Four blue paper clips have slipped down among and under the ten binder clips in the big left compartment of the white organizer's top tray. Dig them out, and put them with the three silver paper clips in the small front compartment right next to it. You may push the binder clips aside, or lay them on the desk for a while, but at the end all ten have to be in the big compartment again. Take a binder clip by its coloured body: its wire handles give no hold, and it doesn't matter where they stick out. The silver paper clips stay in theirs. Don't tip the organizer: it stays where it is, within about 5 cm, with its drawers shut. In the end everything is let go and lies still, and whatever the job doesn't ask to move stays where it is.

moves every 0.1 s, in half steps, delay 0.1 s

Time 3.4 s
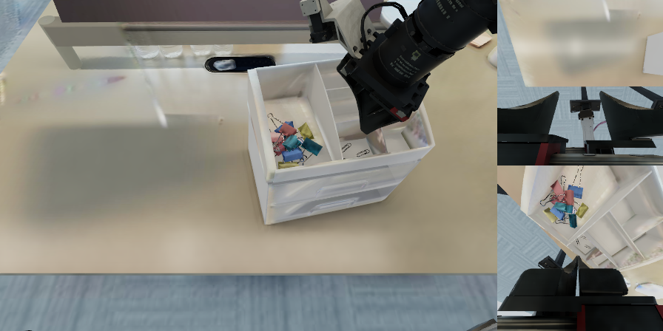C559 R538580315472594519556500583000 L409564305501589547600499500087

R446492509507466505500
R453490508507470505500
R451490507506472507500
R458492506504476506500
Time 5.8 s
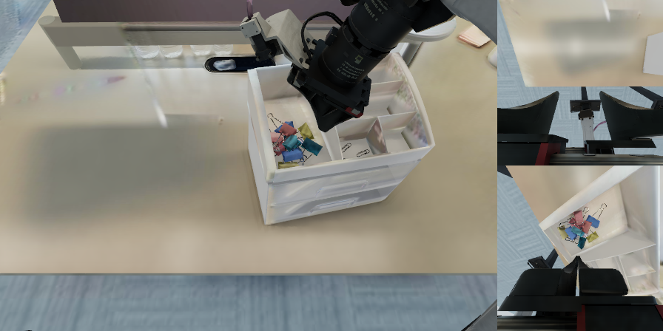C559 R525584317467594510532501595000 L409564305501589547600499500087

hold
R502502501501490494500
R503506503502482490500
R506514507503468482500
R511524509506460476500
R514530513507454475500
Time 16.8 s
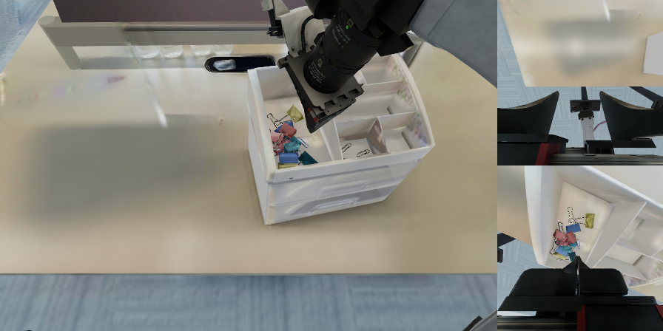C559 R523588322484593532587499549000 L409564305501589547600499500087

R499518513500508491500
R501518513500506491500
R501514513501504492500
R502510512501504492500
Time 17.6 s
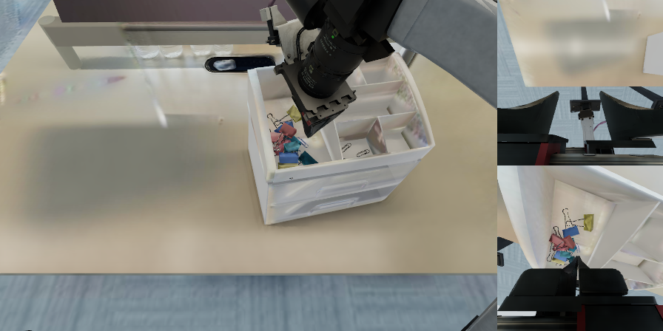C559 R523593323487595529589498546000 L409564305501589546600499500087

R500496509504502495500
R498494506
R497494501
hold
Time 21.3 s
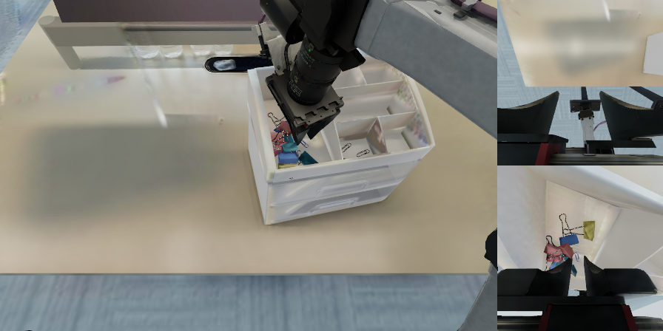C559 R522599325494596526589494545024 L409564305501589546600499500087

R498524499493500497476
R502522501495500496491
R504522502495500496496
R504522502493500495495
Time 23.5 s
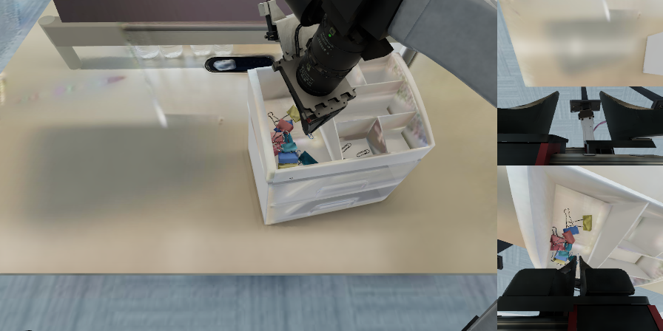C559 R523590323489594532590495544006 L409564305501589546600499500087

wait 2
R518482488505504504496
R538464477509508508496
R556448472517514512496
R567440472521518516496
R552458481514516513496
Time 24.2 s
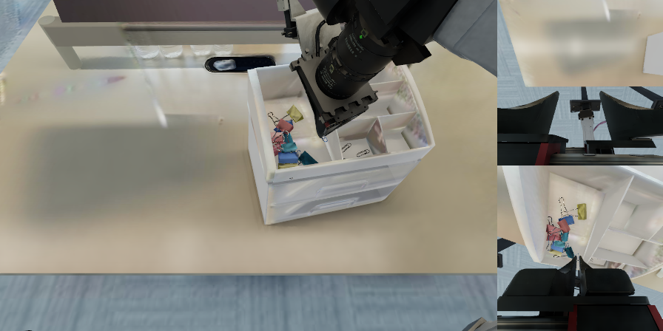C559 R527587319488593535590496543006 L409564305501589546600499500087

R551488487509518510496
R553516494505518509496
R552546496501520507496
R540556502501518507496
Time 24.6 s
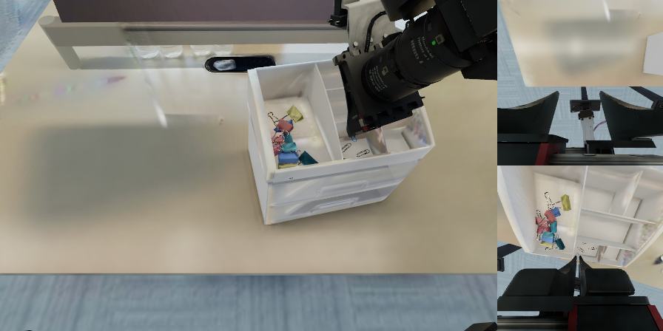C559 R537582316486588545594497535006 L409564305501589546600499500087

R519564506490512502496
R505564509484508497496
R494560513482504497496
R494552513484504497496
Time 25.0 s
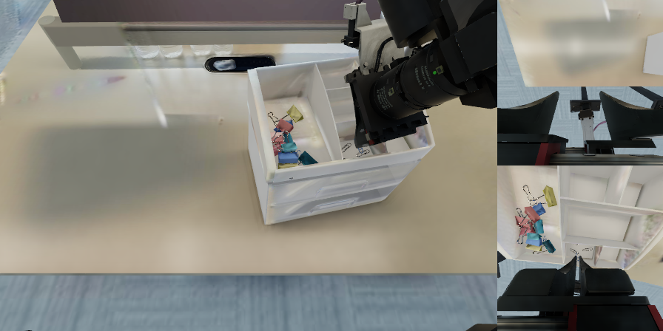C559 R542590316489589545596498529006 L409564305501589546600499500087

R495546511486504498496
R496538509489504500496
R496532509491504500514
R497528507491504500511
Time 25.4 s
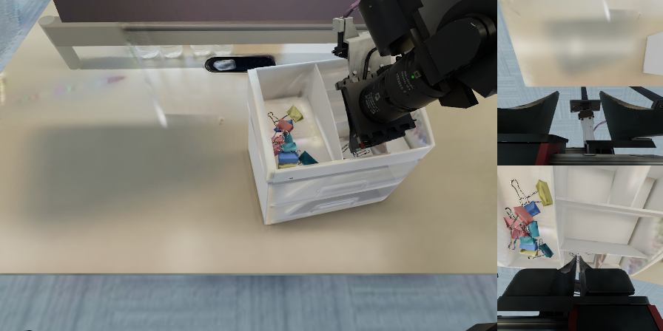C559 R542594317491591541596497529006 L409564305501589546600499500087

R497524507493504501508
R495522507493504501500
R495522507493504501500
R497522507493504501500
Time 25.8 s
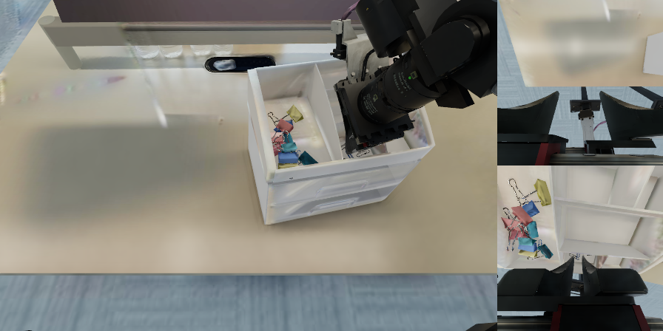C559 R542595317491591540596497528017 L409564305501589546600499500087

R496496500502502505500
R496466494511500509500
R497464492512498507500
R497466492510498507500
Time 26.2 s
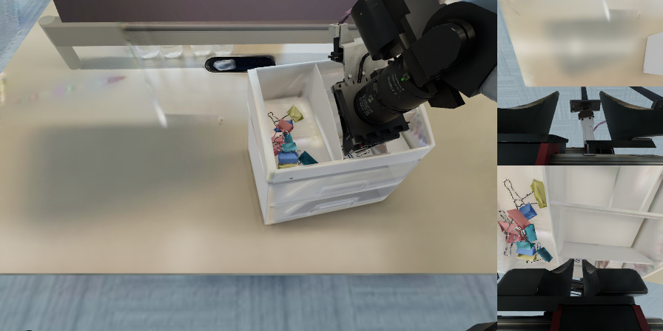C559 R542596317491592539596498527017 L409564305501589546600499500087

R498476495507498505500
R498484495
R498484495
R498484495
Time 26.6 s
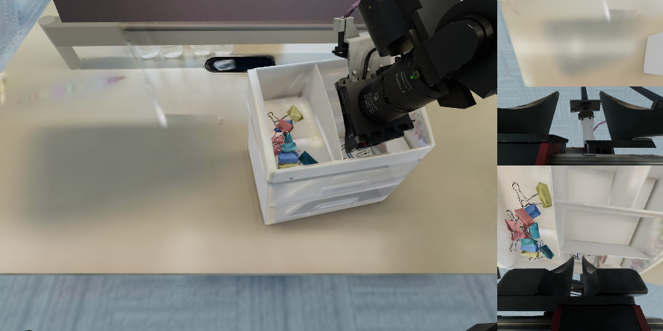C559 R542595317490591541596498527017 L409564305501589546600499500087

R498486495
R499488497
R499494497
hold
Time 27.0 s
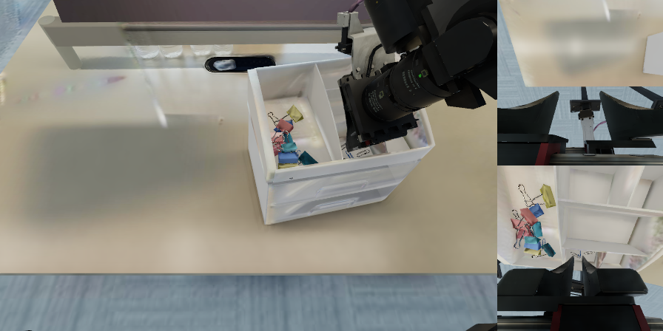C559 R541593317488590543596499528017 L409564305501589546600499500087

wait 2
R501474492502502501500
R503448484505502504500
R481442489504502506500
R455442502505504509500
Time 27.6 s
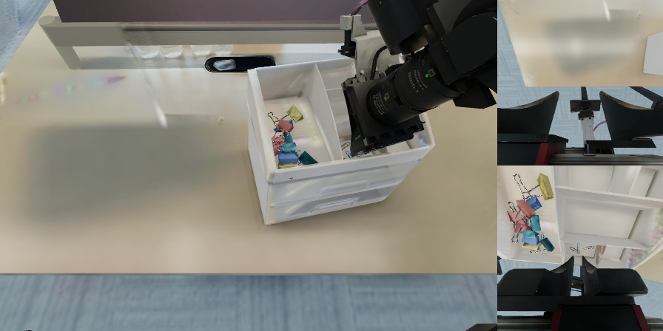C559 R543591314489591540596499527017 L409564305501589546600499500087

R431464509501506507521
R414488513498508506521
R435506513495510502513
R445514517494512499500
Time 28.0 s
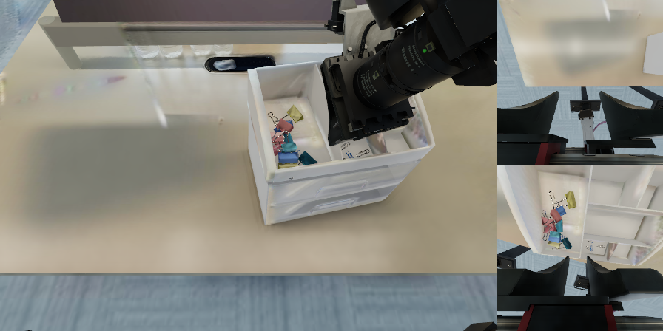C559 R532584313484590542596504528037 L409564305501589546600499500087

R447512521496514498500
R442514523496512498500
R458516517497510497500
R466516518498510495500
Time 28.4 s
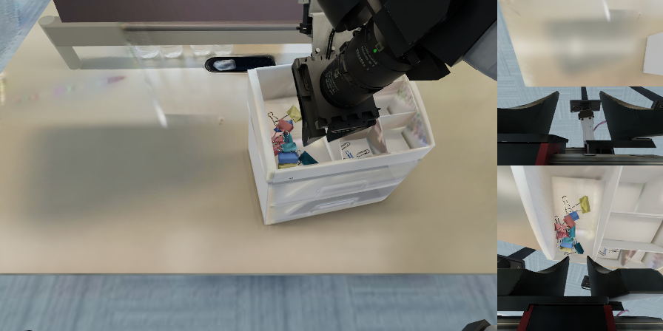C559 R524586315484591539597506524037 L409564305501589546600499500087

R471514518500508496500
R471516518500508496500
R475518518498506495500
R475516518500506496500
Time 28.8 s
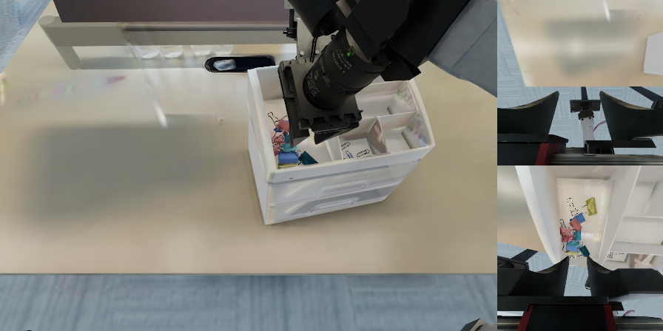C559 R520587315485591538597507522037 L409564305501589546600499500087

R478514516500506496500
R478514515501506494500
R487512516501506494500
R495514517501506494500
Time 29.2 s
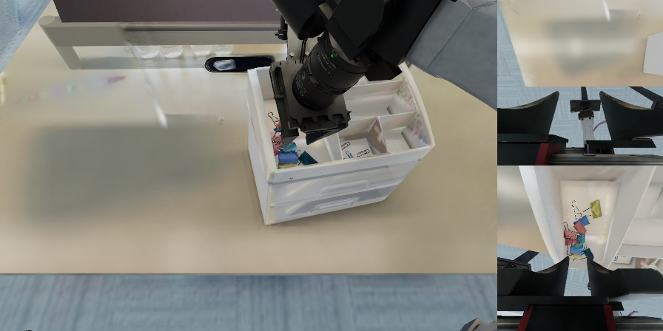C559 R517589316486592537598507520037 L409564305501589546600499500087

R497512516501504494500
R497510516501504494500
R497510516501504494500
R497510516502504494500
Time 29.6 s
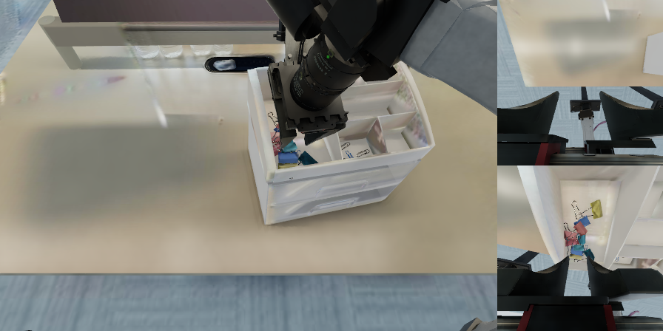C559 R517589316486592536598507520037 L409564305501589546600499500087

R498508514502504494500
R500508515502504494500
R498506514
R499504508
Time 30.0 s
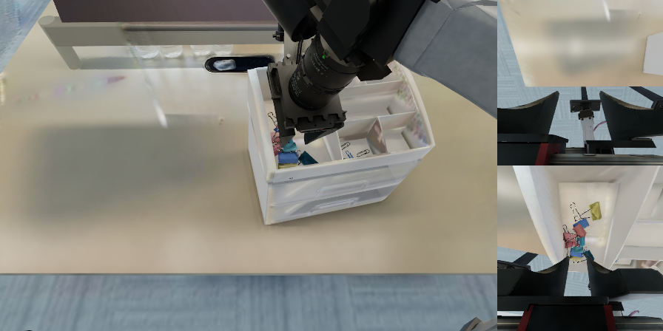C559 R517590317488592537598505519037 L409564305501589546600499500087

hold
hold
hold
hold
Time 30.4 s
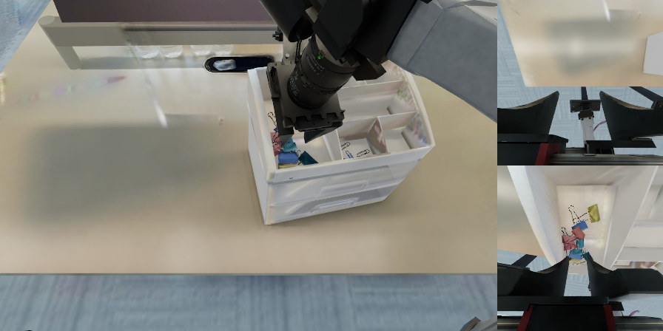C559 R517590318490592537598504518037 L409564305501589546600499500087

R497512501496498498500
R496522505494498498500
R496530505493500495500
R497530503493500495500
R497524503494498498500
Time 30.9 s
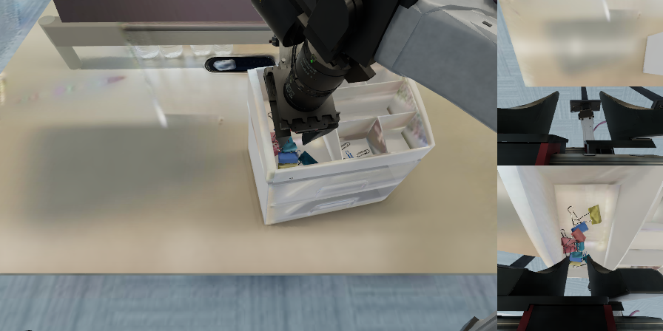C559 R517593319491593535598502518037 L409564305501589546600499500087

R499518502496498498500
R500514500496498498463
R500510500496500498463
R500510500498500499478
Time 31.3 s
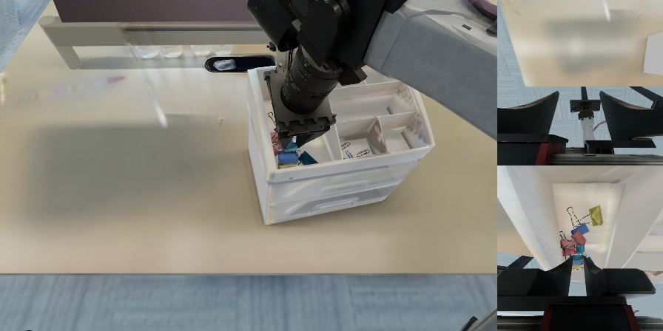C559 R516595319492594534598502518023 L409564305501589546600499500087

R500508500498498499478
R501508498498498499478
R502486494503498503490
R506464492508500508490
R506460492509500508490
R505458489509498508490
R507460490509498508490
R504466491508498508490
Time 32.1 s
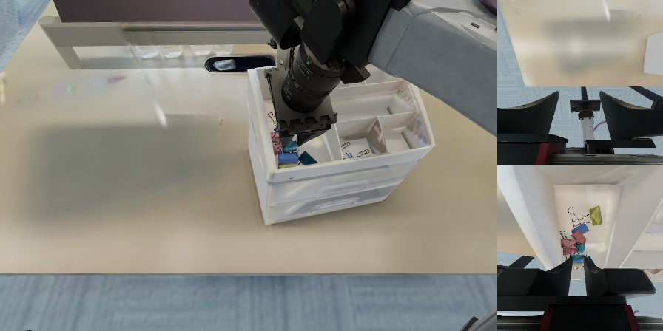C559 R516594319491593535598502518023 L409564305501589546600499500087

R504472491507498505490
R504476491505498504490
R503476493505498504490
R504476491505498504490
R503478493505500504490
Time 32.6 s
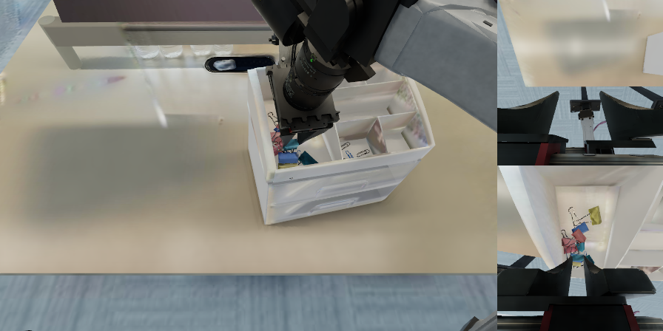C559 R516592319491593536598503518023 L409564305501589546600499500087

R503484493
R502496496
R501506498
R501508498
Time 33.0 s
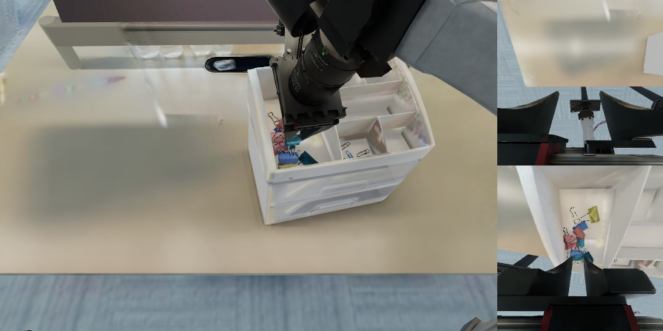C559 R517589318488591539598505518023 L409564305501589546600499500087

R501508498
R501508498
R501508498
R501508498
R499508497
R498506499
R500504500
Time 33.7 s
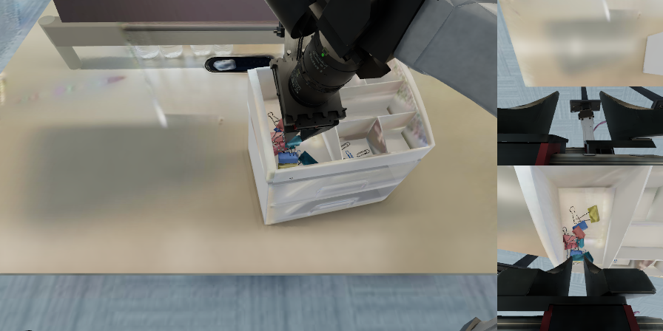C559 R517589318489592539598504518023 L409564305501589546600499500087

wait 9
R516512522497504486490
R536520544496510474490
R545524567502512466490
R553518575509514465490
R545502561514512473490
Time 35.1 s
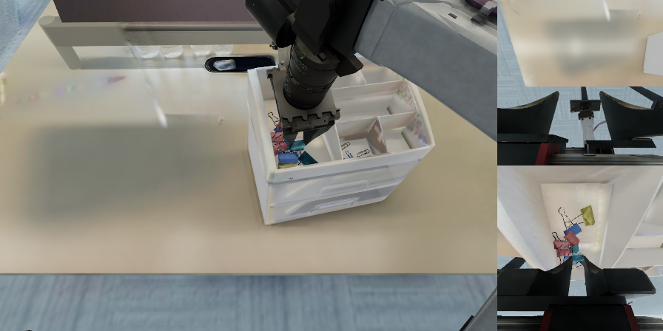C559 R520595321502595532599493516023 L409564305501589546600499500087

R532504547511508481490
R524514534505506485490
R520520528503504488490
R520524528501504487490
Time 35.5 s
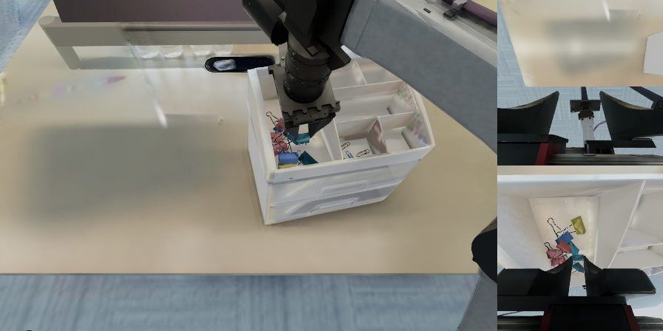C559 R522595324508594533598486513023 L409564305501589546600499500087

R520524528501504487514
R520524528501504487512
R519522526503504488510
R515506522505504493500
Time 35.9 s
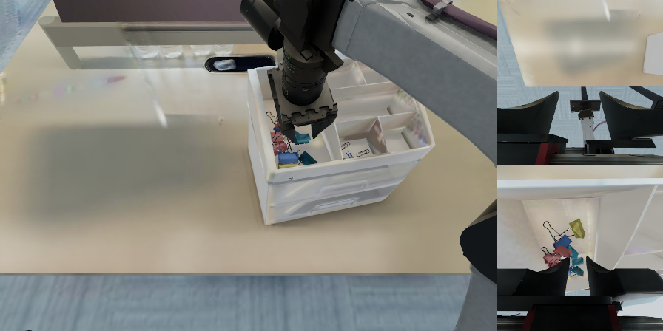C559 R523598325511594532598484513035 L409564305501589546600499500087

R515502520507504494500
R515500520507502494500
R516472513513502499500
R514444508520502504500
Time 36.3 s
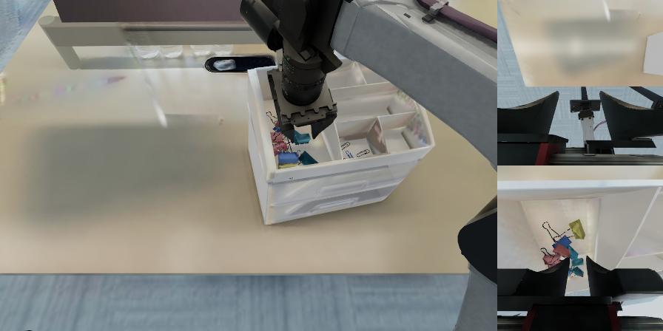C559 R523598326512594532598483514035 L409564305501589546600499500087

R515446505517502505500
R513448501515502505500
R512456503514502504500
R510464502512502503500
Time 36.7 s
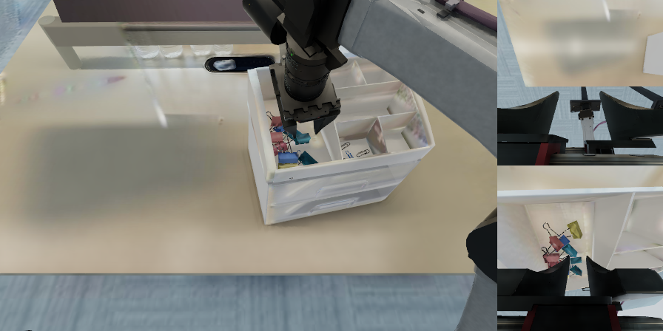C559 R523596326511593535598483513035 L409564305501589546600499500087

R510466502509502504500
R508466501509500504500
R508470501509500504500
R506478502507500503500
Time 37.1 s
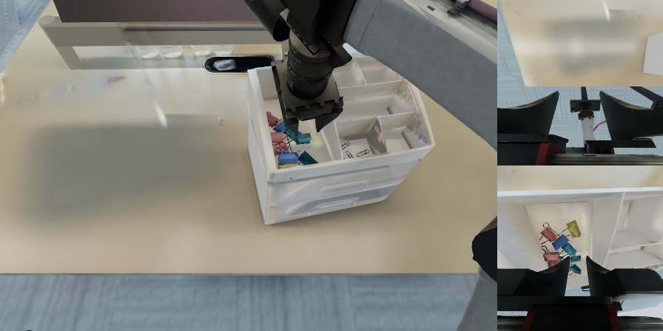C559 R524594326511592537598484512035 L409564305501589546600499500087

R503490503
hold
R499508502
R499506502
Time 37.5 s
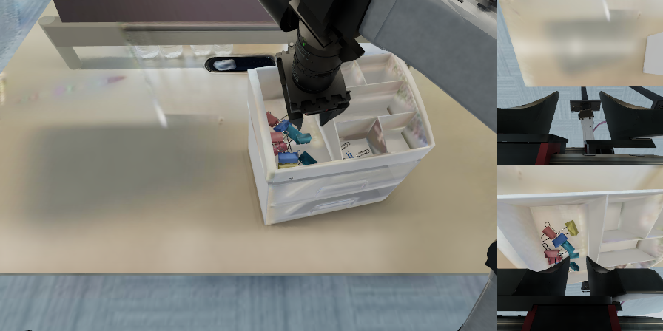C559 R525591327510591540598485512035 L409564305501589546600499500087

R500508500
R500506500
R500506500
R500506500
R500506500
R498506499
R498506499
R477506477499494513490
R458508456500488524490
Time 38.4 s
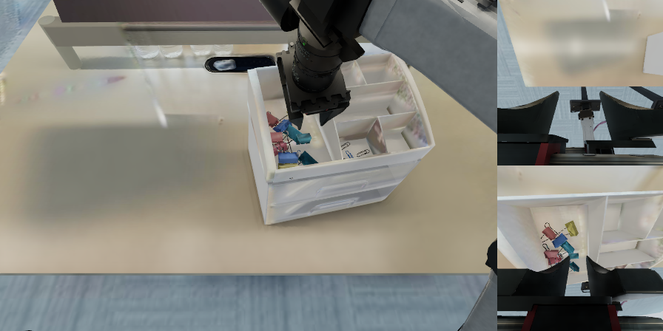C559 R525591327510591540598485512035 L409564305501589546600499500087

R461498450500488524494
R453478443502486531500
R446484444503484534500
R447488442501484533500
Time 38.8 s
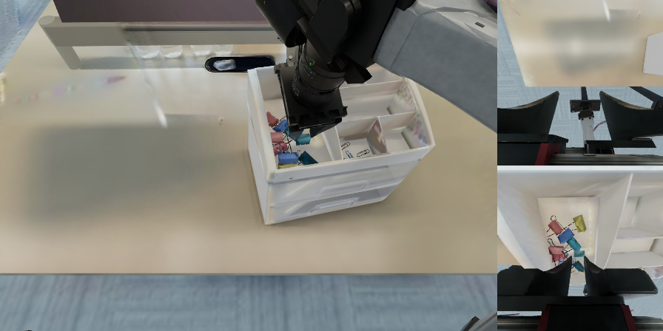C559 R522594323501591542599492515025 L409564305501589546600499500087

R459486454500488526500
R468494469497494516500
R476504481494496508500
R479510484493496506500
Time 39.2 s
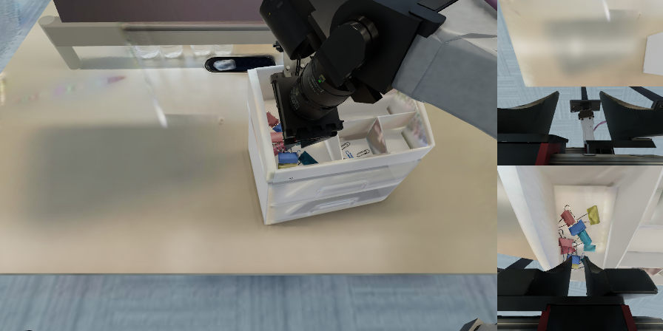C559 R518595318489590542598503520025 L409564305501589546600499500087

R477512488494496504500
R479518489492498503500
R478522490491498500500
R478524490491498500500
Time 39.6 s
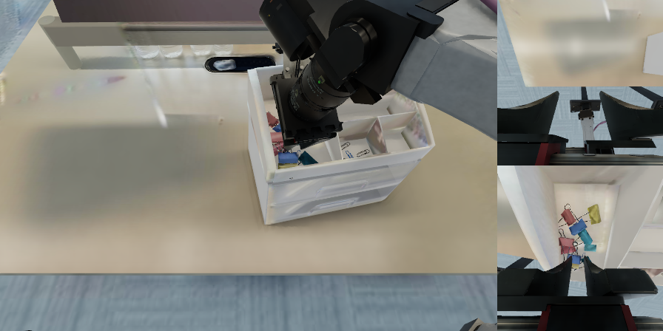C559 R517595318489590542598503520025 L409564305501589546600499500087

R479516493492498503500
R483506495496498505500
R483504495496498505500
R483504495496498505500
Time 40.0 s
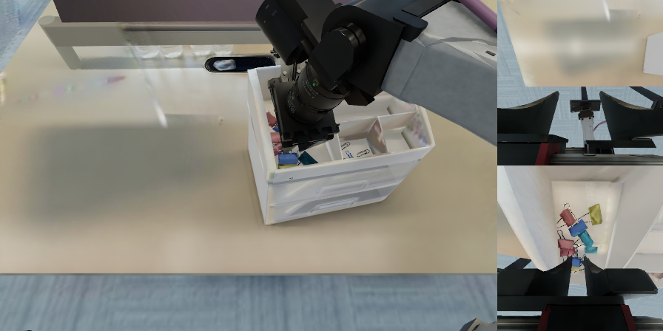C559 R517597318490591540598502520025 L409564305501589546600499500087

R483504495496498505500
R483504495496498505500
R483504495496498505500
R485502495
R488500497
R490496498
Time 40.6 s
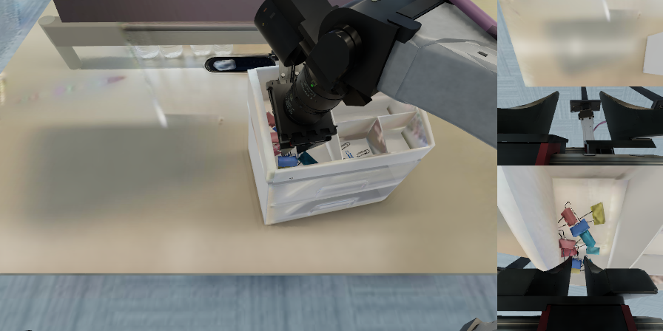C559 R516598318489592538598504520025 L409564305501589546600499500087

R492494499
R494494499
R497494503
R498494504
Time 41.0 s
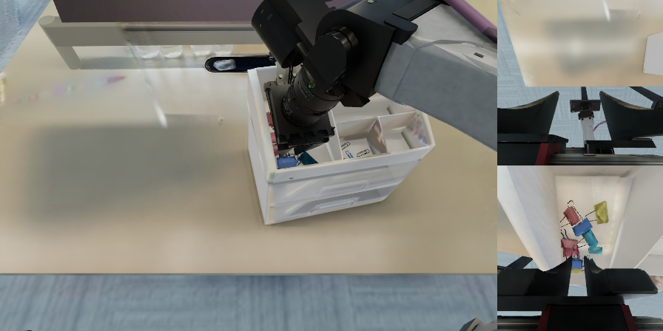C559 R515598317488592538598505520025 L409564305501589546600499500087

R499496502
hold
hold
hold
R498500499500500500489
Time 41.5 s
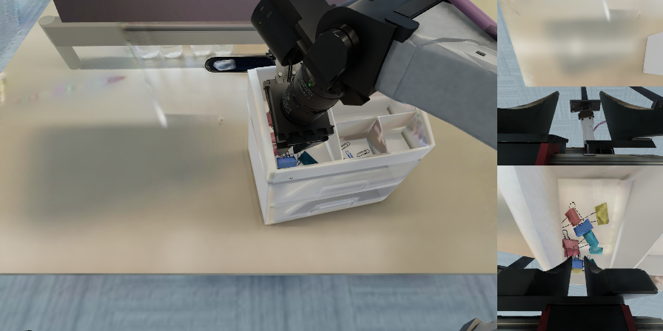C559 R515597318487591538598505520025 L409564305501589546600499500087

R496500500500500500489
R490500502501500503490
R485500504
R488500517500500504500
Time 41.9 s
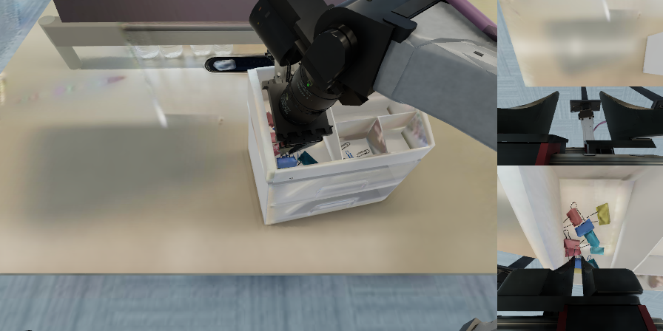C559 R514597318487591538598505520013 L409564305501589546600499500087

R491500531
R495500537502500505500
R495500537502498505500
R500500539502498505500
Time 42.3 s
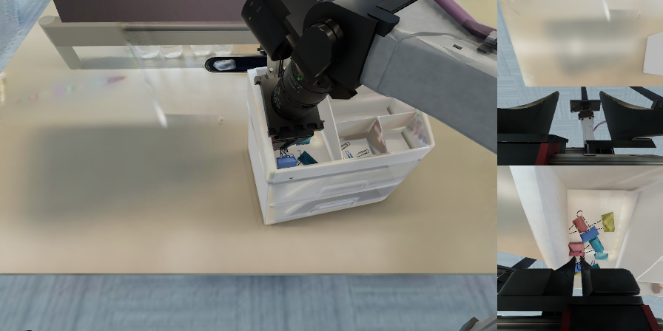C559 R511597321485591539598507521010 L409564305501589546600499500087

R500500539502498505500
R504472526509498510500
R509442510514498513500
R513432495512488507500
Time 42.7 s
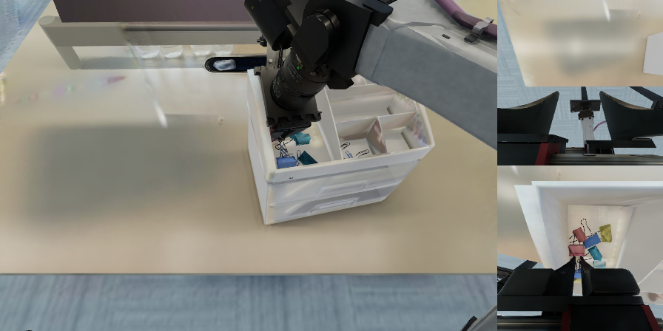C559 R511597325483590540597509521010 L409564305501589546600499500087

R515422485512480503500
R516440479508470492507
R515464476502464486507
R513480484501470487500
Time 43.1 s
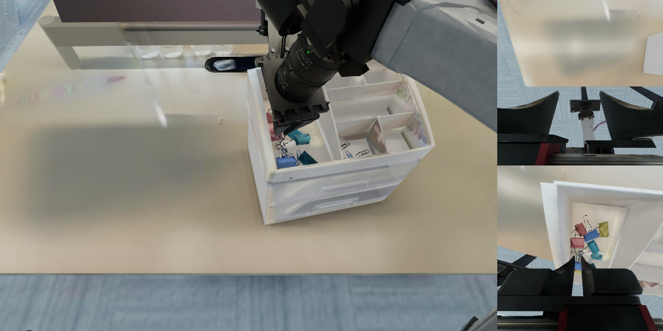C559 R512591323482590539595507529014 L409564305501589546600499500087

R507490488500470489500
R506498485497470486500
R504502486498476488500
R501510494499484493500
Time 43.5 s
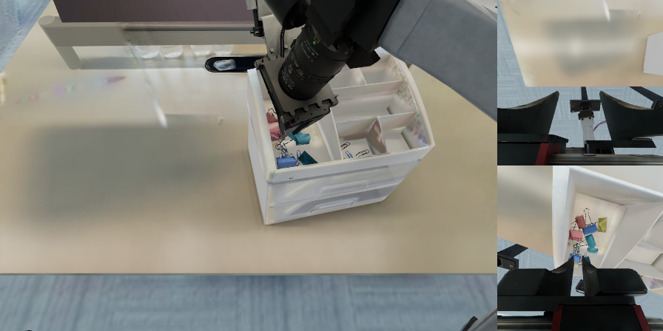C559 R514589320483592536591501541016 L409564305501589546600499500087

R503516497496490494500
R503522497494494493500
R503526497493494495500
R504520495493496495500
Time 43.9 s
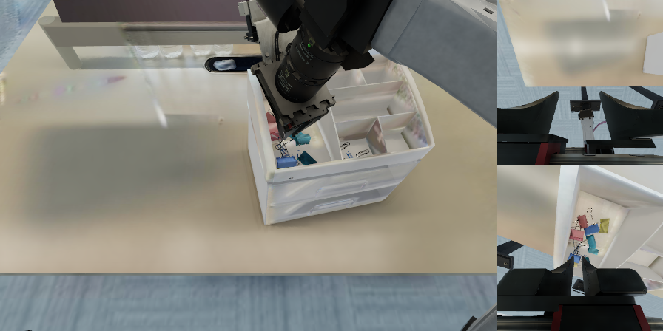C559 R514590320483592534589499545016 L409564305501589546600499500087

R505514493495496496500
R504514495495496496500
R504514495497496497500
R504512495497496497500
R504512495497496497500
R504512495
